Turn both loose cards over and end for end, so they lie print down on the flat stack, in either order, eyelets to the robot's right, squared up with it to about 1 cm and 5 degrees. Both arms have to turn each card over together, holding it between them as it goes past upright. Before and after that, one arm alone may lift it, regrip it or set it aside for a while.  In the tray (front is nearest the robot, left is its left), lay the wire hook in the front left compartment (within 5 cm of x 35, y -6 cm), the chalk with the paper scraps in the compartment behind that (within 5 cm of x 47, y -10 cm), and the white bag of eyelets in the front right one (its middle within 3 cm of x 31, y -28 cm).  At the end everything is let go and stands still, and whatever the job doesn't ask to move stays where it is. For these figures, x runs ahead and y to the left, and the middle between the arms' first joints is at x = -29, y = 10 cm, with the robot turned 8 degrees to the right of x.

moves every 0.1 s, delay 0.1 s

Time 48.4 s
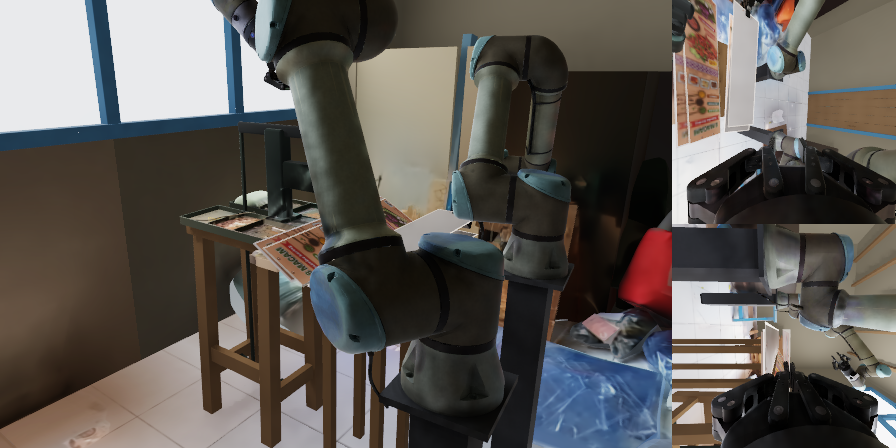C517 R587602601439500421500400500003 L488509517563565457553424464039

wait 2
R500507500
R501512500
R501519500
R501520500
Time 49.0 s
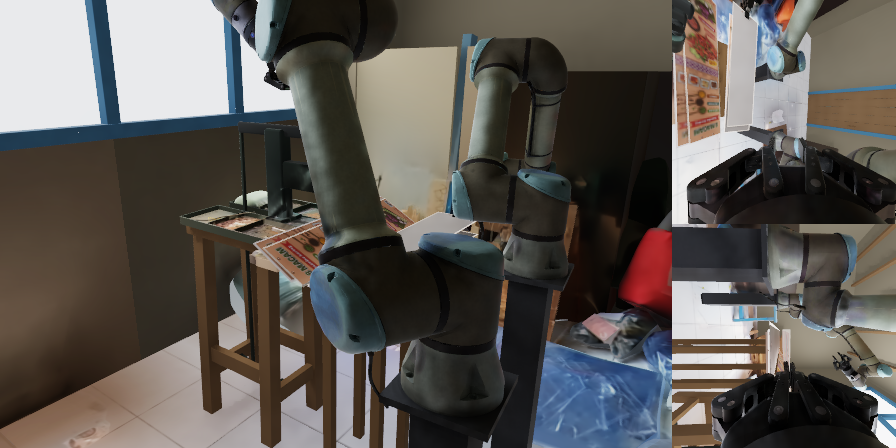C517 R587605601439500421500400500003 L488509517563565457553424464039

R501518500
R501514500
R500508501500501500528
R500504501501501500528
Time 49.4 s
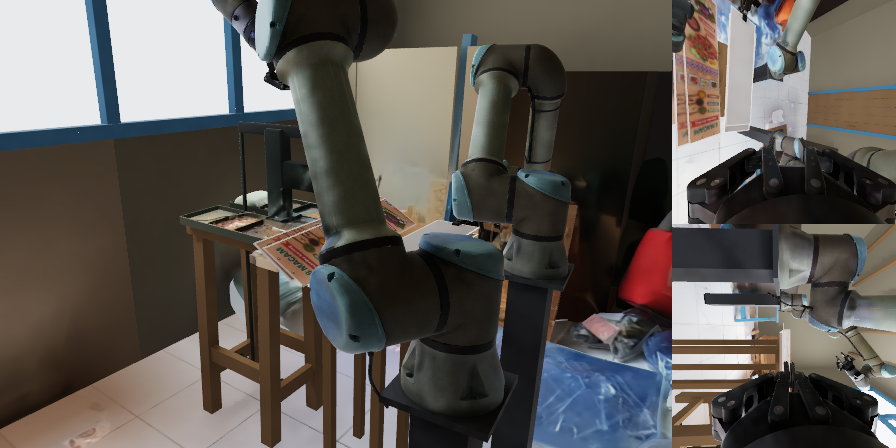C517 R587611601439500421500400500003 L488509517563565457553424464039

R503501505501500500528
R507500508500500500514
R513498516
R516497520
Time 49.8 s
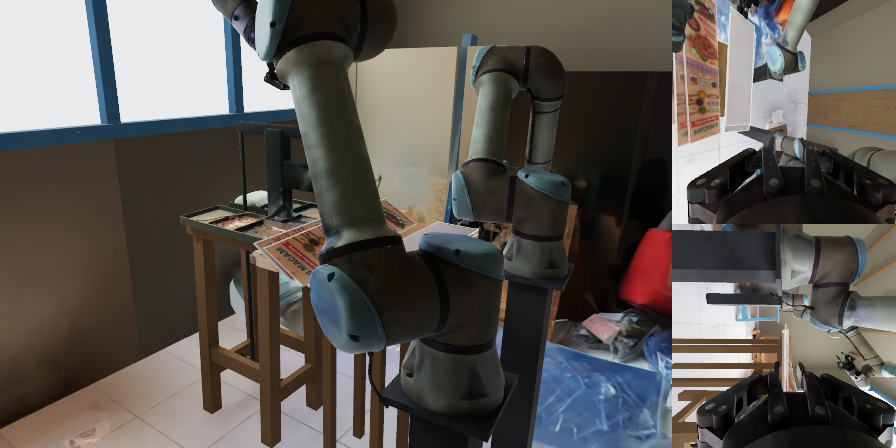C517 R589611603438500421500400500031 L488509517563565457553424464039

R514493519
R510489513
R504488504
R500490500
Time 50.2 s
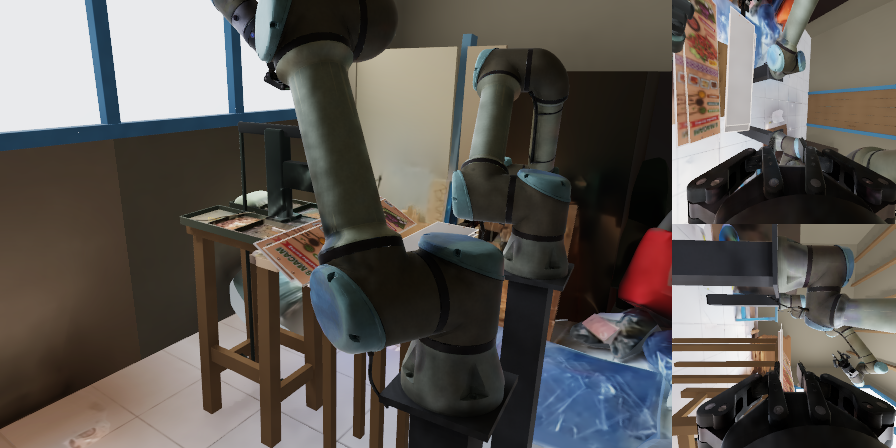C517 R593608609438499421500400501031 L488509517563565457553424464039

R494495492
R489498487
R486500482
R485499481
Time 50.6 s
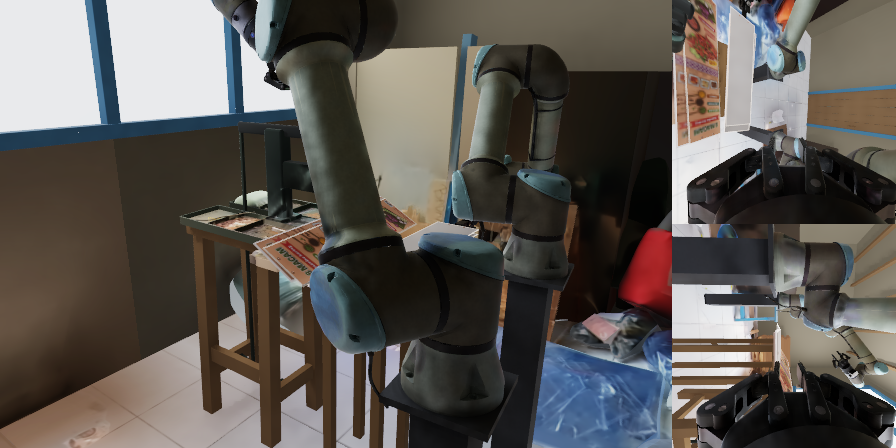C517 R590607605438499421500400501031 L488509517563565457553424464039

R487499483
R489499487
R493500492
R496500495
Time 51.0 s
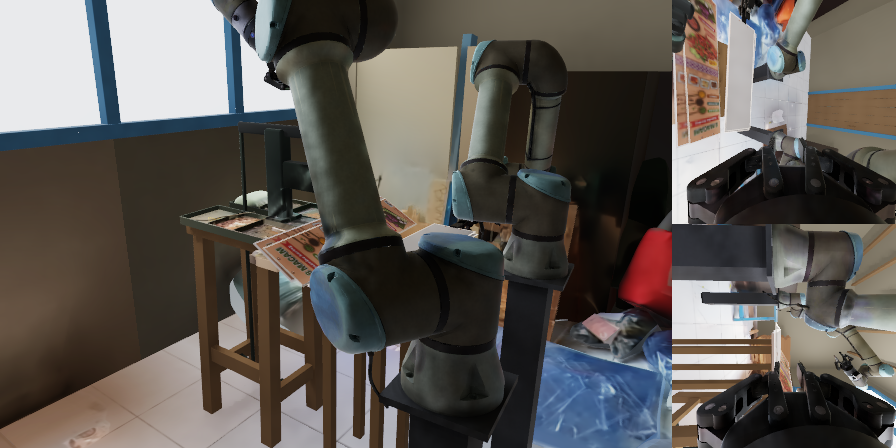C517 R586607599438499421500400501031 L488509517563565457553424464039

R498500499
hold
hold
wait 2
R503496505501500500490 L498503502499499501480
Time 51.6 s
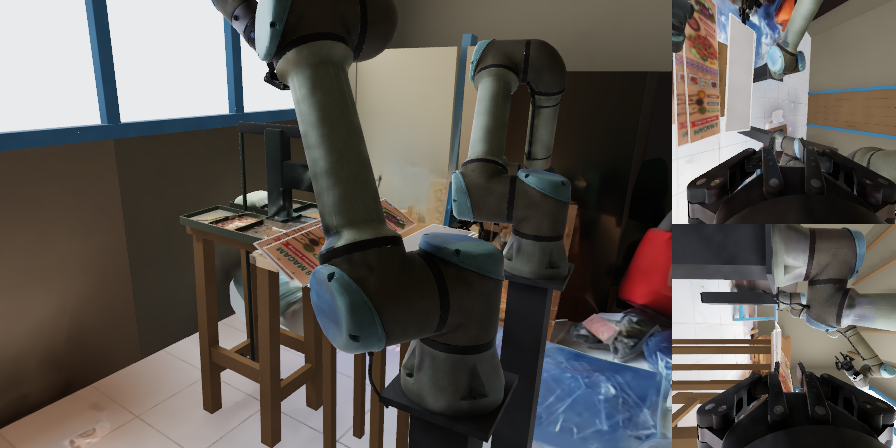C517 R586607599438500421500400500031 L488509517563565457553424464039

R506492509501500500490 L495507503499498503480
R511483519503498500491 L488516507498494507480
R513478527504496499500 L483523510498492510495
R504477531513489499500 L476530514497487514500
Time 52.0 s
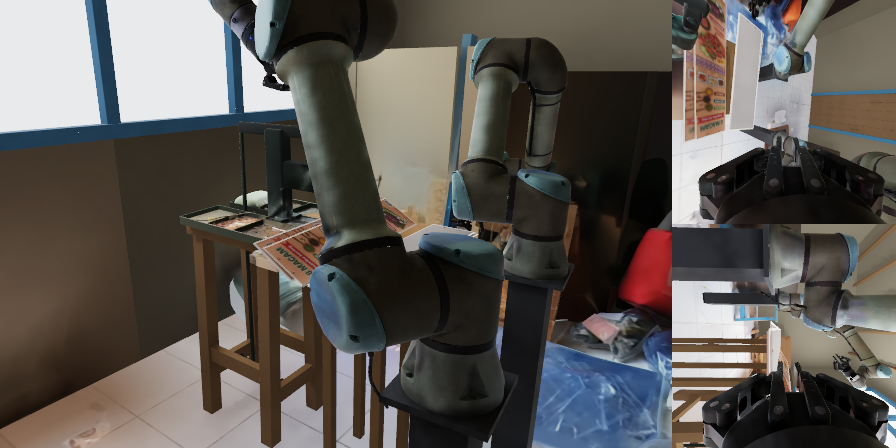C517 R589602605440502420500400497021 L485514519561568460561427469019

R493480528519484499500 L471536516497484517500
R481480525525479500500 L465543519497479520500
R478480524525478500500 L462546521498478521500
R472478523526477501500 L463547525498476521500
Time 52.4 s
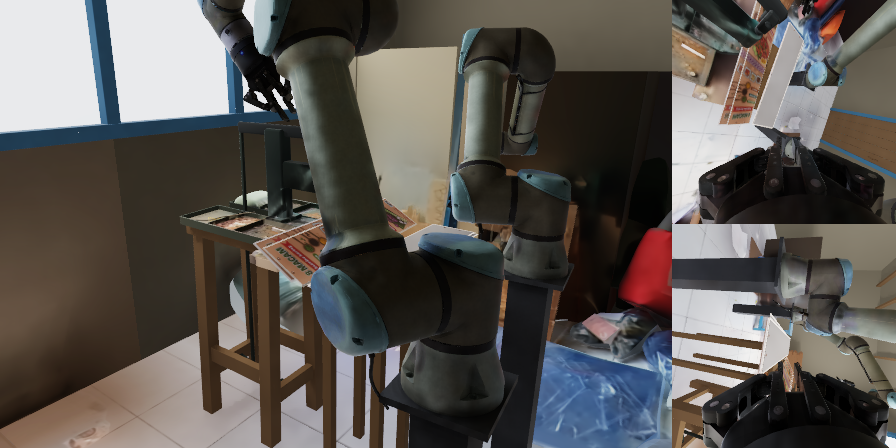C517 R584594615460526412502404471021 L473529526551581471582444488019

R470476522525477501500 L465548527498475520500
R465476520525477502500 L471547532500473519500
R462477518524477503500 L474548534501472518500
R457480515524477504500 L480547539502472516500
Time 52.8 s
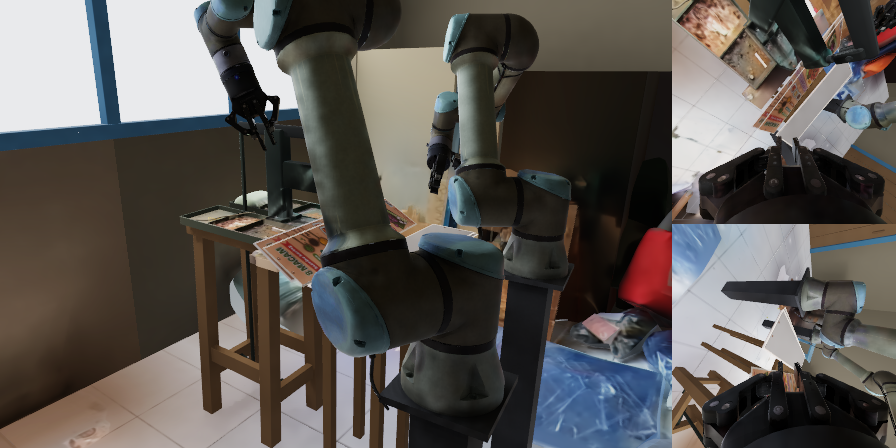C517 R572586622484553417517418445021 L461547537537592485592466518019

R454481513524477504500 L484547541503471515500
R449484510524476505500 L490546545505471513500
R446486508523476506500 L494548546506470512500
R441489504523476507500 L499545546507471509500
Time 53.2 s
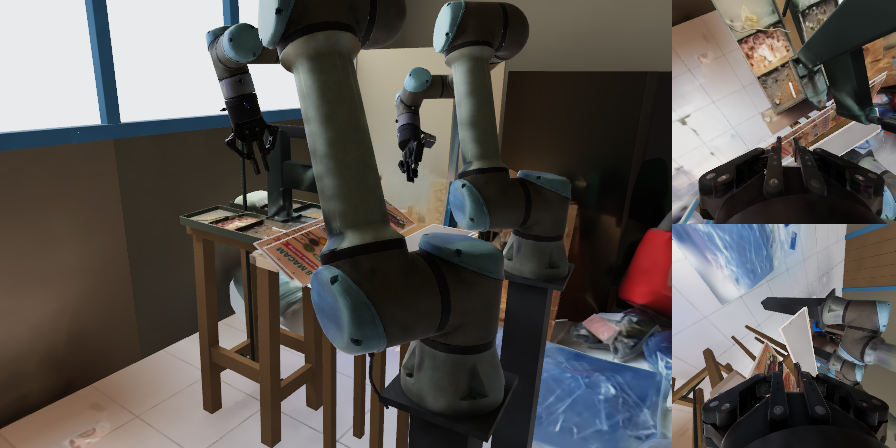C517 R553580626503576435540439432021 L456563553522597502584480550019

R439491502522477507500 L503548543508472507500
R434493497522476508500 L507548537506479504500
R432495493522476509500 L510549532505484503500
R427494487522476510500 L511545524502492501500
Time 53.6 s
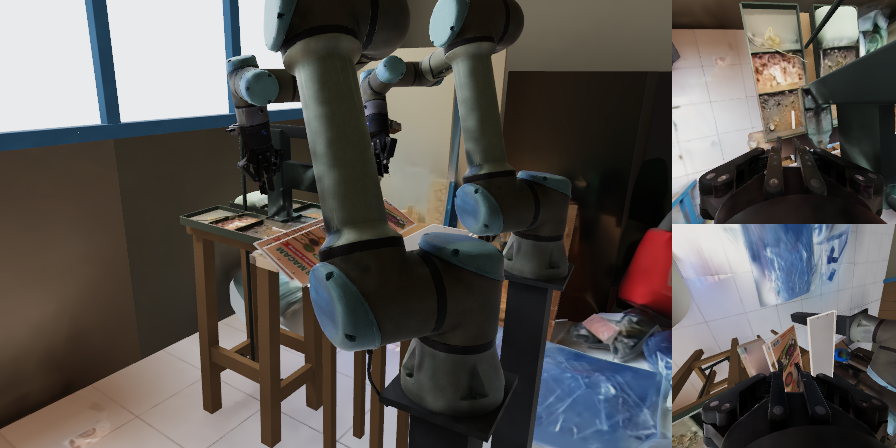C517 R530577626511592461566464434021 L458580567513598516568480571019

R426493483521477510500 L511541518501496501500
R428496477519478510500 L508529511
R432500473518479510500 L506521507
R445516472513484508500 L503510503
